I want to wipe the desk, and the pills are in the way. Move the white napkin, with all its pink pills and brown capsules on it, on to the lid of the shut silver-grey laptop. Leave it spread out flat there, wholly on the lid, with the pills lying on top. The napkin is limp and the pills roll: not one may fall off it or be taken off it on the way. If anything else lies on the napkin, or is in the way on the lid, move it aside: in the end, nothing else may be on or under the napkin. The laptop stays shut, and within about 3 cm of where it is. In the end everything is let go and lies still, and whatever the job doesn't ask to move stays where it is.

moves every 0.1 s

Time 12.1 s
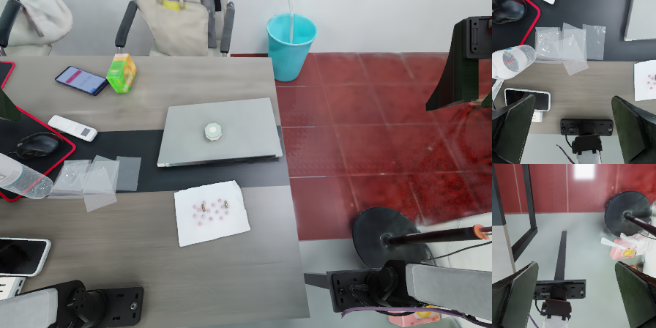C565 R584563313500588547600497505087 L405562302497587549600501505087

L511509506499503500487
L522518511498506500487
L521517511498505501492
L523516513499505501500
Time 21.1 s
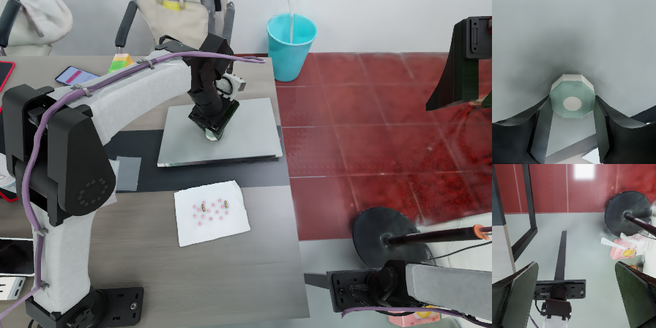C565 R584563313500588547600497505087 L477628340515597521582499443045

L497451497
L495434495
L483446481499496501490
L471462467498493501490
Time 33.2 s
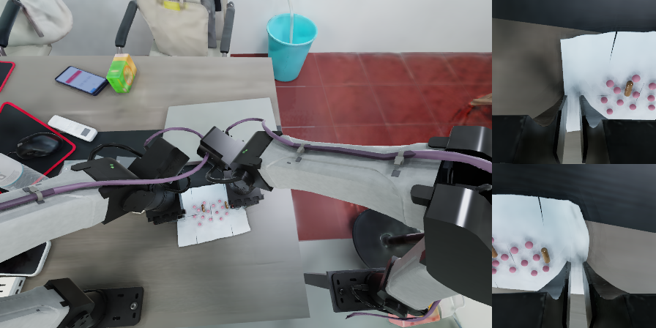C565 R497636289487598513597510521013 L459636282507598519597489521013

R502505498 L498507493497501498500
R501503499 L498507493497501498500
R501503499 L498507493497501498500
R501503499 L499507493497501498495
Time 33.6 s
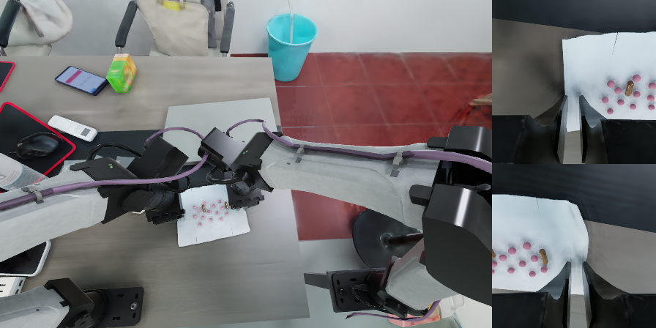C565 R497636289487598513597510521012 L458636282507598519597489521013

R501503499 L499507493497501499495
R501503499 L499507493
R501503499 L500507493
R501503499 L500507493
R501503499 L500507493
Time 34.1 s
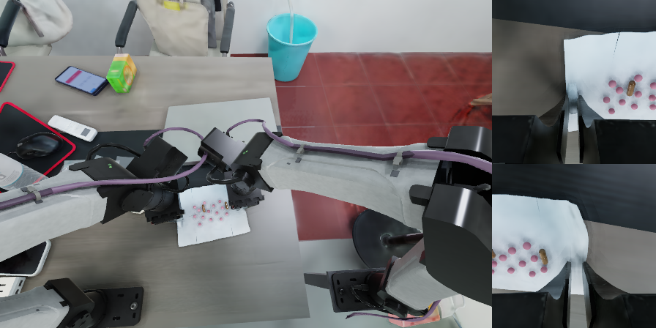C565 R497636289487598513597510521012 L458636282507598519597489520009

R501503499500500500487 L500507494498500499491
R501503499500500500487 L500507494498500499491
R500503499500500501491 L500507494497500499492
R500503499500500501491 L500507494
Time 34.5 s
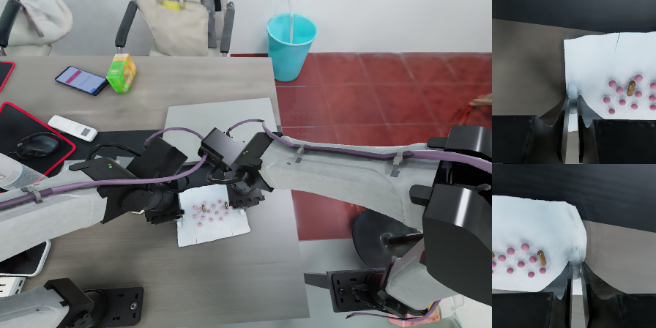C565 R497636289487598513597510521009 L458636281507598519597489520009

R500503499500500501491 L500507494
R500498499 L500502493
R499494499 L500498494
R500494499 L500498494
R499494499 L501498493
R499494499 L501498494
R499494499 L501498494
R499494499 L500498494
R499494499 L501498494
R500494499 L501498494
R500494499 L501498495
R499494499 L501498495
R499494499 L501498495
R499494499 L501498496
R499495500 L501498497
R499495502 L500498499
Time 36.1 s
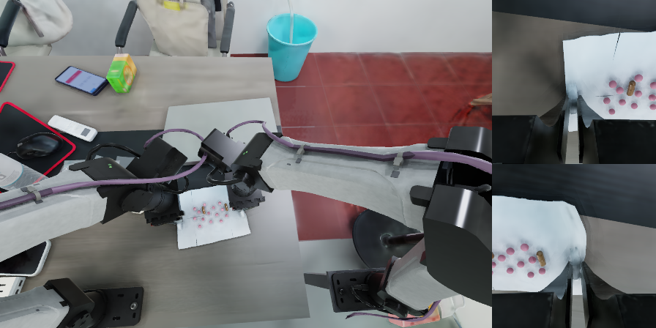C565 R497636288487599512597510521009 L458636280508598516597489521009

R499495503
R499495504 L500498501
R499496503
R499498503
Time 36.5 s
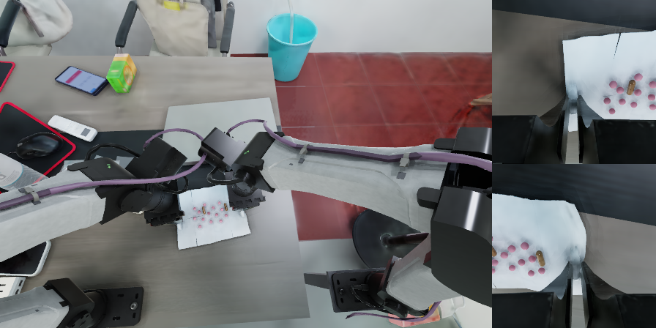C565 R497635288487598512597511521009 L458636280508598516597488521009

R499499503
R499500502
R499500502
R499500502
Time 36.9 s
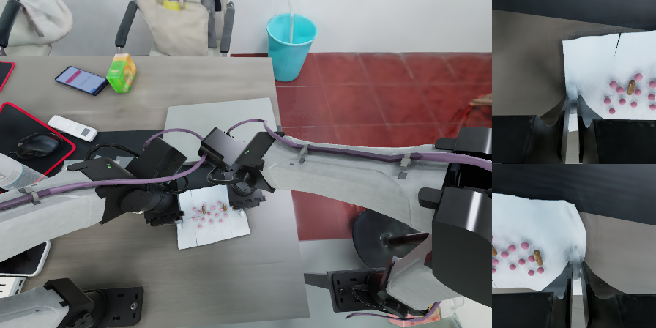C565 R497635288487598512597511521009 L458636280508598516597488521008

R499500502
R499500502
R499500502
R499500502
R499500502
R499500502
R499497501 L500497501
R499494501 L500494500
R499490501 L500491500
R499487501 L500488501
R499485501 L500487501
